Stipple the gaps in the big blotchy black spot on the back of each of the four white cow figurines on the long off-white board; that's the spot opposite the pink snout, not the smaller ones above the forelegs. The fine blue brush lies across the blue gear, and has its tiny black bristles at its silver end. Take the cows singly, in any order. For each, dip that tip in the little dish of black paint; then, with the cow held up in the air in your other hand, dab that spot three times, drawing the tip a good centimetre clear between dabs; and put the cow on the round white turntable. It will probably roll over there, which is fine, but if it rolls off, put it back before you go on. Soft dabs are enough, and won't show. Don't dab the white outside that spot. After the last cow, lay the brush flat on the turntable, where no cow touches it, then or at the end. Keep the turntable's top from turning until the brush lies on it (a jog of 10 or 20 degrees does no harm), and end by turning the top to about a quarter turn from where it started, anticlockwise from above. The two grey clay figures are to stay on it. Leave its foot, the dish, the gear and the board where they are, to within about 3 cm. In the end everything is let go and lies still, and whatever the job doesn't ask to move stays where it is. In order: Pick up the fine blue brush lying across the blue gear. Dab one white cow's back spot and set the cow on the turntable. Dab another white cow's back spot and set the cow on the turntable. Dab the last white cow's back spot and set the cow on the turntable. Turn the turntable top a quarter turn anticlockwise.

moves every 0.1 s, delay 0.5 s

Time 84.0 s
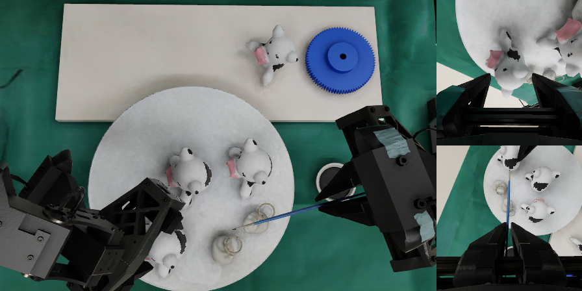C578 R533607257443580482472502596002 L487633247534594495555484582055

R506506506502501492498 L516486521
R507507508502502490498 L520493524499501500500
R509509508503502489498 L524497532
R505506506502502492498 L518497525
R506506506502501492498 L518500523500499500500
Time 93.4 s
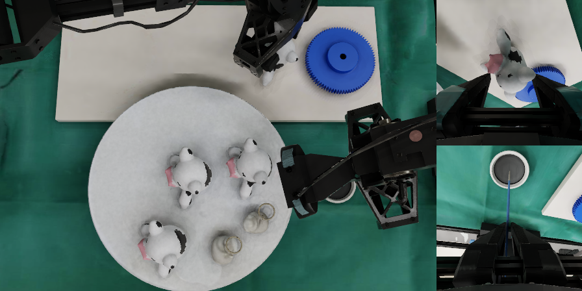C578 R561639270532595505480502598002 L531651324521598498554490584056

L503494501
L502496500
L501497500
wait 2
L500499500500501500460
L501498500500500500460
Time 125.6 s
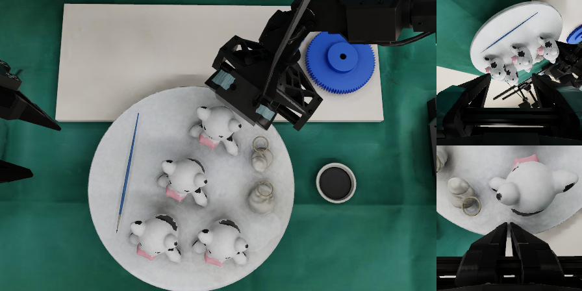C578 R516646294474591468420499561000 L454612274555583496551470581055

R486497506499486500500
R488497504499488500500
R487497503500488500500
R487497503500488500500
R491497503500491500500
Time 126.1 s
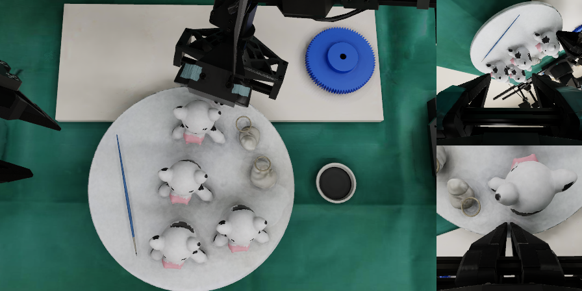C578 R506646299486591461405499532000 L454612274555583496551470581055

R493496502500492500500
R493497503500492500500
R492496502500492500500
R494496502499493500500
R495496502499494500500
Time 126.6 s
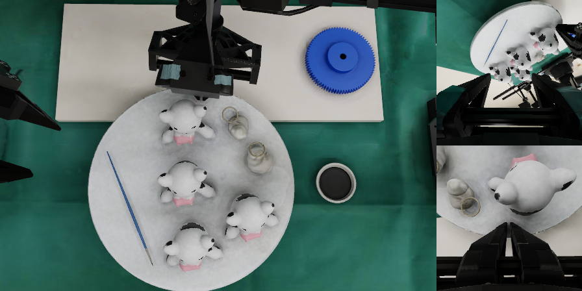C578 R500646301494591459401500514000 L454612274555583496551470581055

R495496502500494500500
R497496503500496500500
R499496502
R500495502
R501496503
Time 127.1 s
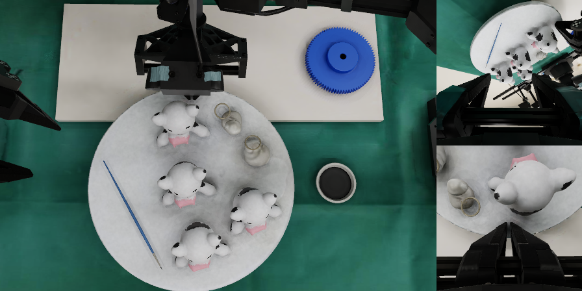C578 R496646301499591458400500503000 L454612274555583496551470581055

R500500500
R500500500
R501499500
R501497501
R502497501
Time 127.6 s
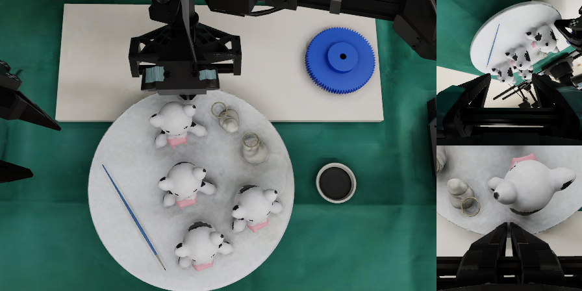C578 R495646301501591458400501499000 L454612274555583496551470581055

R502497501
R502497501
R502497501
R502497501
R502497501
R502497501
R502497501
R502497501
R502497501
R502484501
R502472502
R502456503
R501442504
R505434508500500502518
R509429513500501504518
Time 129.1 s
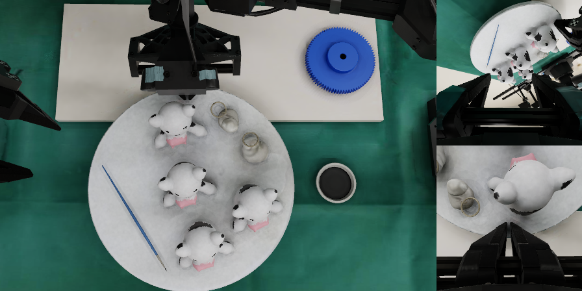C578 R495645301501591458400501499000 L454612274555583496551470581055

R513435518500501505540
R516442521501501505540
R511458515500500504528
R506468507500500505510
R503476501500499504500
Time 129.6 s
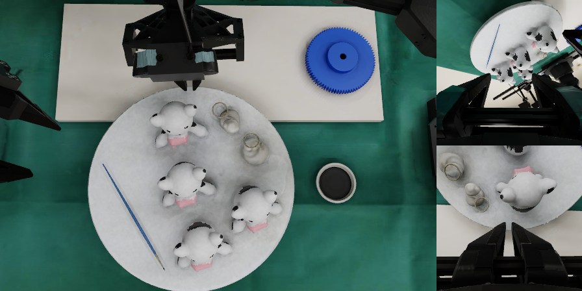C578 R497631302505590457400505498016 L454612274555583496551470581055

R502478500500499504500
R501478499501499505500
R501479499501499505500
R501483499500500504500
R501490499
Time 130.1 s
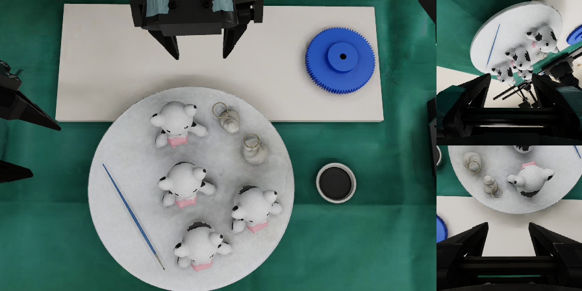C578 R500622308504590457400505500055 L454612274555583496551470581055

R501495501
R501498501
hold
hold
hold
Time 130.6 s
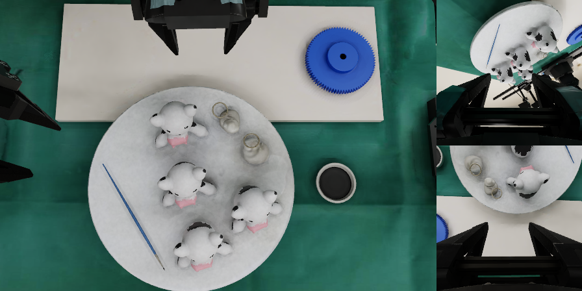C578 R500617308501591458400501499056 L454612274555583496551470581055

hold
hold
hold
hold
hold
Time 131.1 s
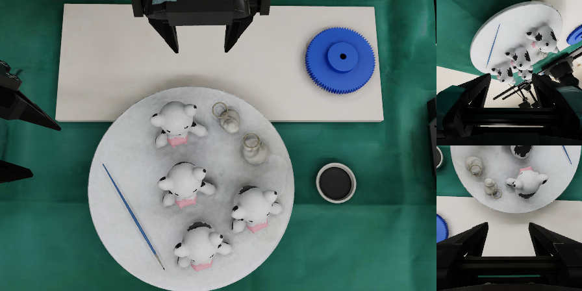C578 R500616308501591458400500499056 L454612274555583496551470581055

hold
hold
hold
hold
hold
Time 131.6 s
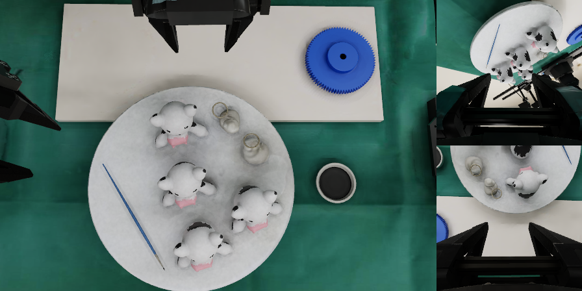C578 R500616308501591458400500499056 L454612274555583496551470581055

hold
hold
hold
hold
hold
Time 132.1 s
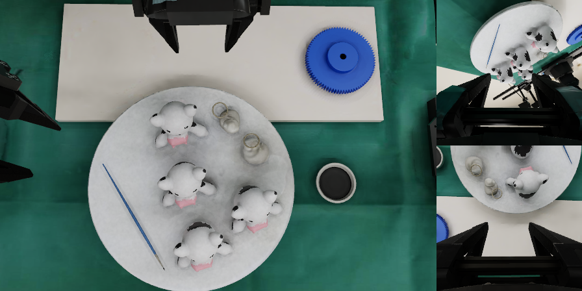C578 R501616308501591458400501499056 L454612274555583496551470581055

done
